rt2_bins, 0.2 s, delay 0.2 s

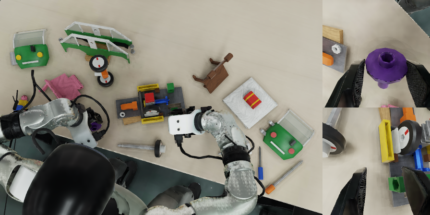R 281 -72 56, -7 70 -71, 85 41 32, 41. L 191 137 51, 14 -22 -96, -69 68 -26, 45. Camera 55 -128 928, 28 11 -95, 36 -93 0

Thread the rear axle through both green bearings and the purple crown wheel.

0 114 117 125 145 131 127 70 128 128 128 128 128 128 255
